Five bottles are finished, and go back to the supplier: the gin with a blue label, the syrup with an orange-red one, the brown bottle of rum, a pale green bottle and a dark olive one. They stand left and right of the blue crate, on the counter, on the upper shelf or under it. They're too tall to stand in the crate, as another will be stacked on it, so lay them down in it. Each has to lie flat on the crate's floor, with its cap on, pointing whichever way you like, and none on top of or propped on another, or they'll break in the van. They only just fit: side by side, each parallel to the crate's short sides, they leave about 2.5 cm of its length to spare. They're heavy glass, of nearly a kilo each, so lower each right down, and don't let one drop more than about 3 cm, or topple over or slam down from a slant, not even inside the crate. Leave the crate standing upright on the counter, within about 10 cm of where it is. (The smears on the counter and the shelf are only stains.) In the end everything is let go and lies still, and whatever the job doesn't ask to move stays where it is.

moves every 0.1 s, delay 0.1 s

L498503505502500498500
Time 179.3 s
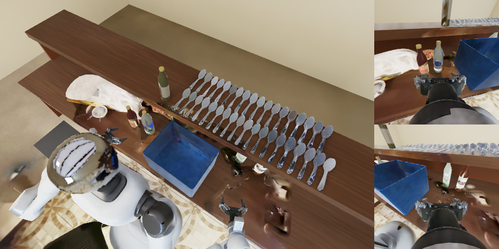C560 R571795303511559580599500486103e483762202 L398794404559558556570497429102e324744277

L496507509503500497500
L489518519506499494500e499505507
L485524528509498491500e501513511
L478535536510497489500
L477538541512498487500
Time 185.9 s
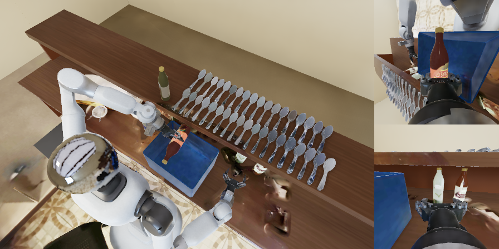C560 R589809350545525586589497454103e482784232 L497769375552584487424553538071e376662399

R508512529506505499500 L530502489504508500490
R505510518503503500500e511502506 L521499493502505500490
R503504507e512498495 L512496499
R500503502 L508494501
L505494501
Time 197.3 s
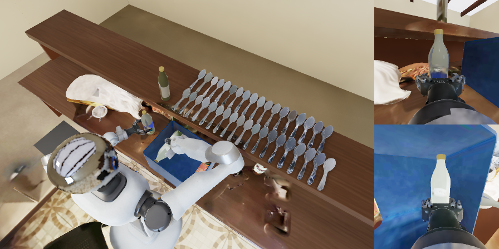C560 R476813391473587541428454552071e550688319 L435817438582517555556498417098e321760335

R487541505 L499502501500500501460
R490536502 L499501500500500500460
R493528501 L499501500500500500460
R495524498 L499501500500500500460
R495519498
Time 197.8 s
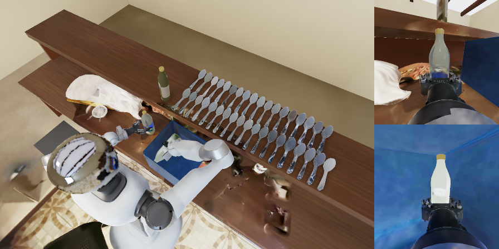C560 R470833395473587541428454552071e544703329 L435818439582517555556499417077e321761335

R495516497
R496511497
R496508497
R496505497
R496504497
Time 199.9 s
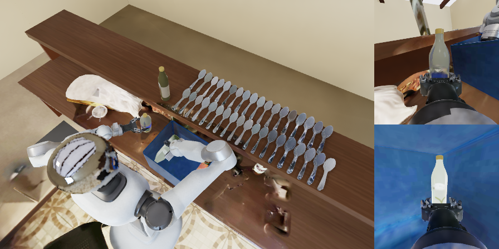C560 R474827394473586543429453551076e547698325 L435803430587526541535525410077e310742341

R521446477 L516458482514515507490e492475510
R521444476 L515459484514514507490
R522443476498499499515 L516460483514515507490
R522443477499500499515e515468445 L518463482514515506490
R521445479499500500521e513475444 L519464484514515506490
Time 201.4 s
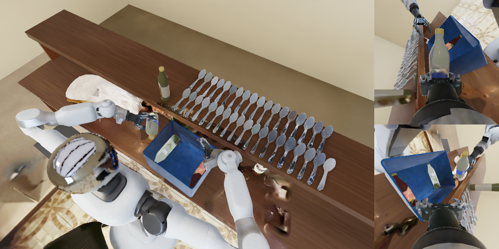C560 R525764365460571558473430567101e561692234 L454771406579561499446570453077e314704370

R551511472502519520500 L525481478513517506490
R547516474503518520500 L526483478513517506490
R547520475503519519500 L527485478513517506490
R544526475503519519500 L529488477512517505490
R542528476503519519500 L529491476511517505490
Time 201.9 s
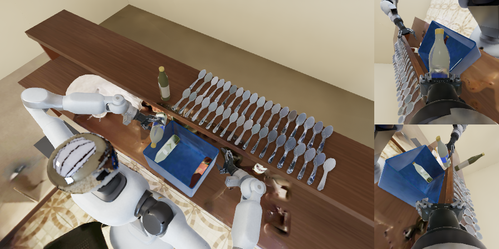C560 R552766354462551577522424561101e549715213 L466767397568573492426567487077e330681385

R541532477503519520500 L531494477511517505490
R540533478503518519500 L533495479512517505490
R540537479502518519500 L535497479512517505490
R539537480502519519500 L536499479511517505490
R538539481502518519500e494519500 L535500480510516505490
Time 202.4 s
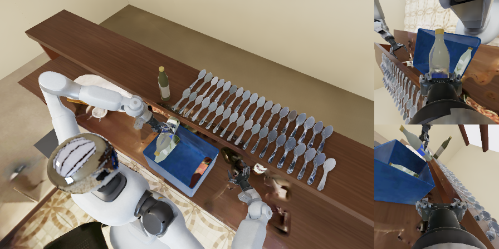C560 R576777346478532592566435538101e543722208 L480768386554583489420555523077e357664394

R538539483503518519500e492529502 L535500481510515505490
R540539487504518519500 L530499485508513503490e544492502
R539538488504518519500 L524498488506510502490e533497501
R540539489504518519500e486545511 L517498492505506501490
R539540490504517519500e483550515 L514496493503505500490
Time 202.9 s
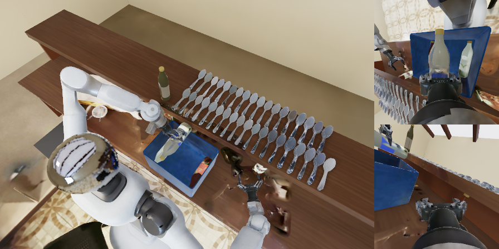C560 R597791340501521598590457508101e541733210 L492770379544589490422543546077e381657397

R541538493505517519500 L508495497501503500490
R541537494505517519500 L506494499
R534534495504515516500 L505494498
R527531496503512514500 L504495497
R517522498502507510500 L504495497
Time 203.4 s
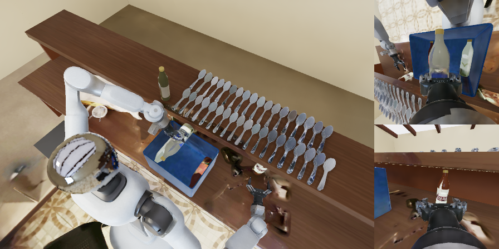C560 R623809337528517594596492473101e535754220 L495770378542590490424541550077e385656396

R507516499501503506500e496513511 L504495497
R500510500e496508505 L503496498
R496506501 L501497499
R494503502 L501498499
R493504501
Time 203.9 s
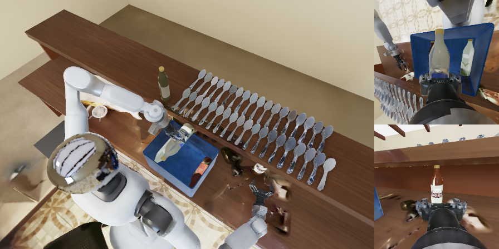C560 R628813336533517593594500466101e534759225 L496769377543590490424541550077e385656396

R493504501
R494504501
R496503501
R498501501
hold
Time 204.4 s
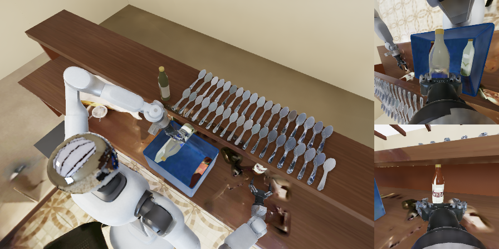C560 R626814336532518593595500467101e534759225 L496769377543590490424542550077e385656396

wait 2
R501501504 L501506497
R503502509 L503511495
R507503519 L506526490
R509505527 L510537487
R512506536 L513550485
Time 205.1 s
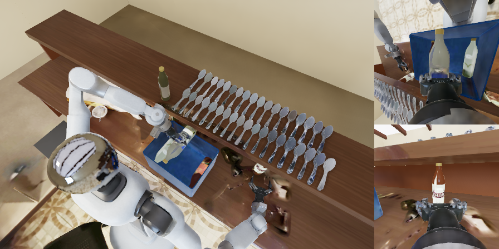C560 R628815342531518593595499468101e535761230 L499776374543590490425542551077e391660398

R515508542 L518556486
R514506539501501500488 L520559486
R512505533501501500488 L520558486e539548509
R509504521500501501491 L520558487e534554508
R506503514 L521558486
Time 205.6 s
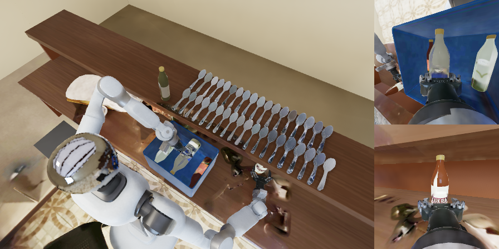C560 R633818360532518593595499468091e540766247 L509804366543590490425542551077e411677402

R503502506500500500460 L518551488
R500502503500500500460 L513547492e518546499
R500501500500500500460 L508540497e510542500
R501501499500501500460 L506533495
R501501499500501500460 L506524496
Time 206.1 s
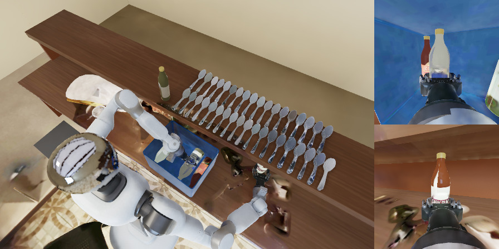C560 R634818363532518593595499468069e541766250 L516828361543590490424542550077e423699402

R501501500500500500460 L503522498
L500519499
L499515499
L499511499e499512500
L500508499e498511500
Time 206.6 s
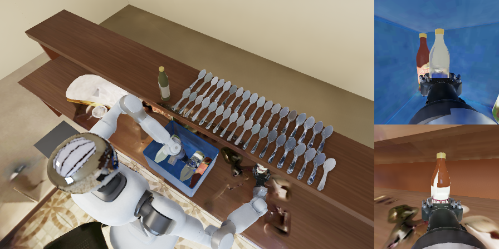C560 R634818363532518593595499468069e541766251 L517836360543590490424542550077e426706401

L499505498
L499504498
L499504498
L498504498
L498504498
L499504498
L499504498
L498504498
R498498497 L500502499500500500514
R497495495 L501500500500500500505
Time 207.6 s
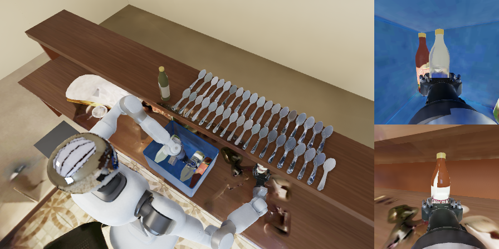C560 R634818363532518593595499467069e540766250 L517837360543590490424542550077e425708401

R492496485
R489496477 L500500497
R484496465 L497496498
R479496456 L494490499
R478496455 L488481502
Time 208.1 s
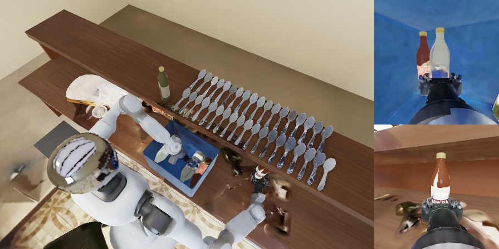C560 R629818353532518593594500467069e537765239 L518835361544589490424542550081e425707401

R478496459 L484474504
R482493470e484493471 L479462508
R487491478e487494479 L475454509
R484481487500495496490 L474446510500501501516
R479471493499491492490 L473444509500501501516e456466506
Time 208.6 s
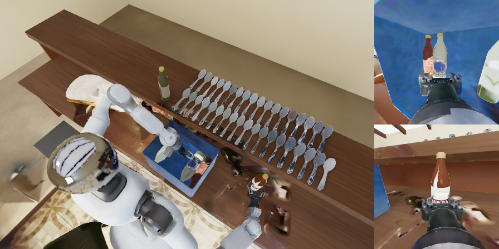C560 R620818334532519593594500467069e530761221 L512816367544589491425543550081e414693405

R475458501498487487490 L473443509500501502517e454468503
R473448507498484484490 L474444509499501502509
R471447512498482483490 L476445511
R470452512497482483490 L476449512
R469456513497482484490e505479490 L478460514495494498500
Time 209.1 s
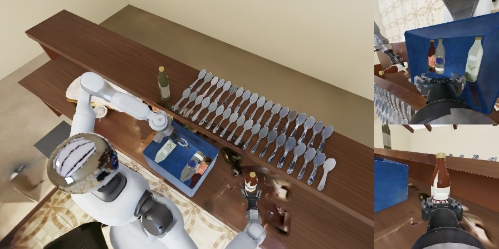C560 R604806331512524596597476494069e532746210 L500781374544589490425543550101e388675405

R469457515497482484490e503484493 L479471519490489495500
R471457516498483484490 L477482522486485494500
R470457516498482483490 L479486523484482492500
R468459517498481483490 L479490523483482492500
R467461517497482484490e505490499 L479492522483482493500
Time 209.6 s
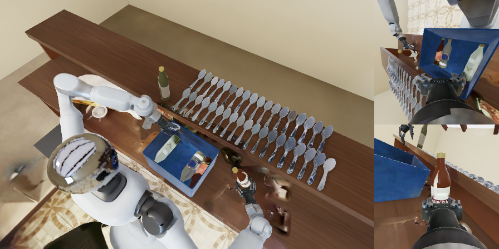C560 R587793334489535593583452528069e534736206 L492764385560578484424562519101e360677401

R468461518497482484490e504494500 L479492522483482493500
R468460519499482484490 L480492522483482492500
R467461519499482483490 L480494522482482492500
R465463519498482483490 L480495521482482492500
R464465520498482483490 L480495521483482492500
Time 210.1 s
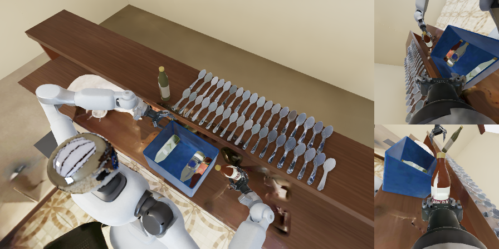C560 R571782339473550582554437556069e538731206 L483755399579560486439574474101e336688393

R465466520499482483490 L481496520483483492500
R463469519499482484490 L481496520482483492500
R462470519499482483490 L480496521482482492500
R461473520499481483490 L481495520482482491500
R460475520499481484490 L481496519482483491500
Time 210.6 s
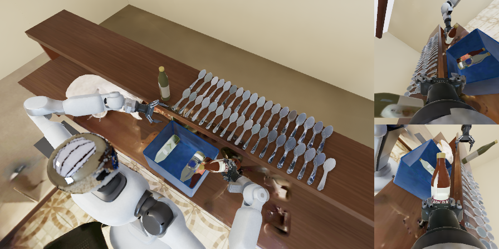C560 R556774344467563570519432570069e544724210 L475748411590543499466571438101e322698382

R459479520499481484490 L481497519483483492500
R457483520499481484490 L481496520483483492500
R455487521499481484490 L482495518482484491500
R454491521499481484490 L481496520482483491500
R452496522498480485490 L481496519482483491500
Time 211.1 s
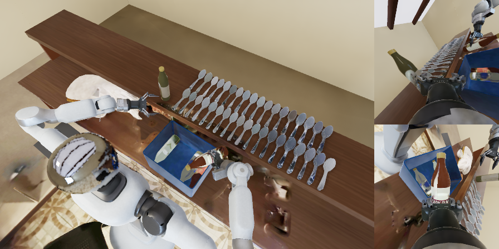C560 R535768354468577555471437572069e556703224 L464740426594525522508547412101e313705369

R451500522497480485490 L482495518483484491500
R453503522497481485490 L482495519483484490500
R453503523498481486490 L482494520483484490500
R460503520498484488490 L483495517484485492500
R466502517499487491490 L485494515485486492500
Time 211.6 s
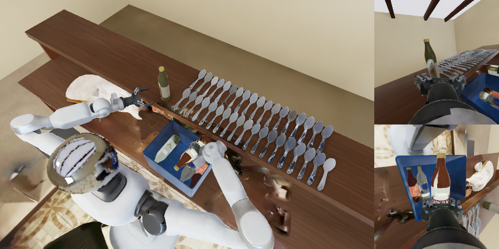C560 R514770364474587541435453560069e562675252 L453734440587517547545515412101e308709361

R476500512500491494490 L491497508490491494500
R483498509501494496490 L495501503494495497500
R491496506501497498490 L498504499496499499500
R494495504 L501505496
R496495503 L501506497
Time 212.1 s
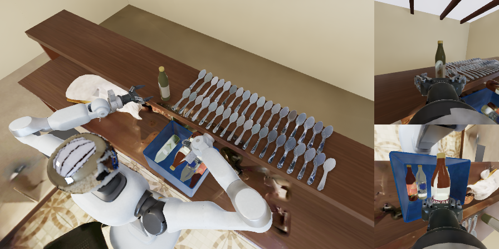C560 R507772367478590537425460553069e561667267 L449731445582516556556499417101e307711359

R496495503 L501506497
R496494503 L501506497
R497496502 L501507496
R498498501 L501506497
R498499500 L501504498
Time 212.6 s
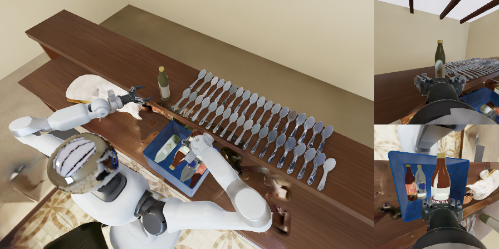C560 R506771368477590538425459552069e561667267 L449731444582517555556499417101e307710359

L501502499
hold
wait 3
R499505503 L504501502
R498510506 L507501504
R494525510 L515503510
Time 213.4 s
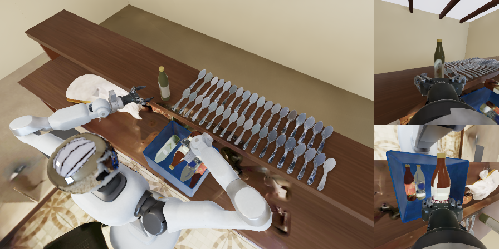C560 R505772369477590538425459552069e561668269 L450732444582517555556499417101e309709362

R489536513 L523505515
R482549512 L531507519
R478556513 L535508522
R477559513 L531507521500499501481
R476559513 L525506519500499501481
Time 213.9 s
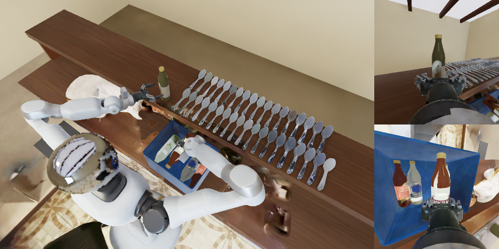C560 R498790376478589539425459552069e561673287 L464734451582517554555498417101e318700378

R477559514 L516504513500499500486
R477559513e491545544 L510502510
R482554510e492543534 L504501505500500500460
R485548507 L501499503500500500460
R489540505 L499499502500499500460
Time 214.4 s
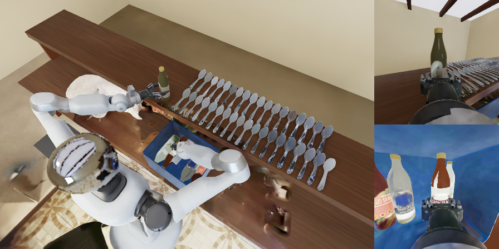C560 R486821383477590538425459552069e556693312 L472736457582517555556498417067e327696387

R492534503 L500499501500500500460
R496528500 L500499500500500500460
R498524499 L500499500500500500460
R499519498e491504512
R498516497e491501513
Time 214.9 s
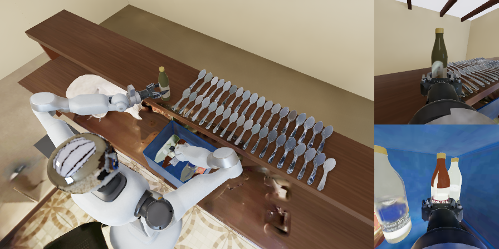C560 R483834385477590538425459552069e552703319 L472736457582517555556498417062e327696387

R496511497
R496507499
R495504499
R496501499
R496501499
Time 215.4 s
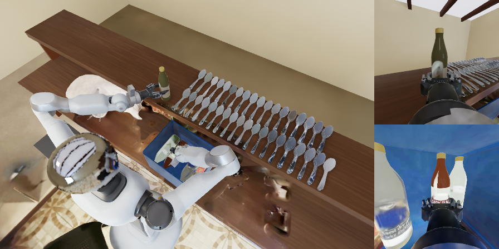C560 R484839385478590538425460553069e550704322 L472736457582518555556498417062e327696387

R496501499
R496501499
R496501499
R496501499
R496501499
R498501499500499500514 L500493499501501500490
R501501500500500500505 L500486498
L501479490506506503490
L502473481511512505490
R500495498e498490503 L503475474514516507490
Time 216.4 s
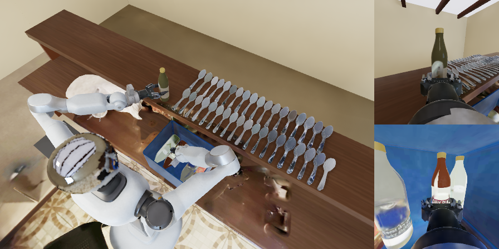C560 R485839385478590538425460553073e550704322 L471736455583521552552502415062e325696385

R502489496e499484500 L502482471516517509490
R506480491 L503488469516518510490
R511475485 L503489470516518510490
R517462482 L503491471516518510490
R521453479 L504492472516518510490
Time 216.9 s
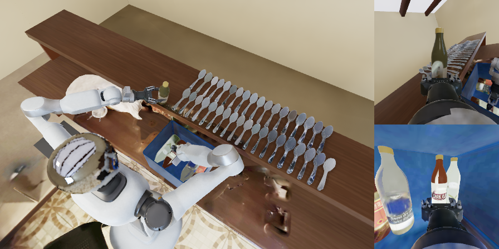C560 R487828384477589539426458552073e552693317 L473732436592530525514536408062e321697380

R522446479 L504496472516517510490
R522444478 L505497472516517510490
R523443478499500499516 L506500469515518510490
R523442479499500499516e509470440 L508500469516519511490
R522443480499501500524e506478439 L507503470516519511490
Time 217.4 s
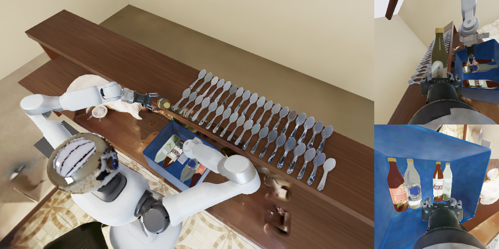C560 R498797377478590539425459552082e558672294 L474736420588548505473557423062e323693382

R520443483499501500516 L508504471516519510490
R521455481500502501510 L508507472515519511490
R522466480501504502500 L509507472515519511490
R528481467501509506500 L510508474515518510490
R533488460502512509500e505544413 L510510474515518510490
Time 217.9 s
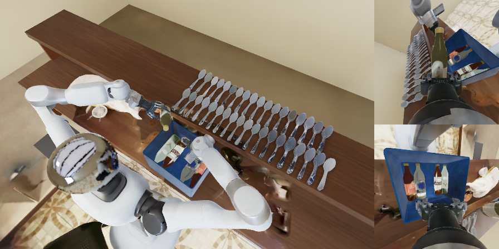C560 R509772368477588541429456555101e560668263 L477743404573568491436563455062e334682389

R533496457501513510500 L510513473515519511490
R529498461502513509500 L511514475515519511490
R527501463502512508500 L513516477515519511490
R523501466502511509500 L514517478515520511490
R525500466502512510500 L516519481514519511490
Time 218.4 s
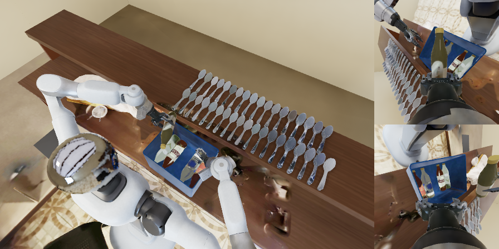C560 R526768349475583550449445566101e556701224 L481753390551585489414552499062e354669396

R529499464502514510500 L517520484514518511490
R538497460500516511500 L519521486515519511490
R544497456498517513500e462526475 L521521487515519510490
R544497462497515511500e477501480 L521520490514517509490
R538500466496511510500 L520518492513515509490
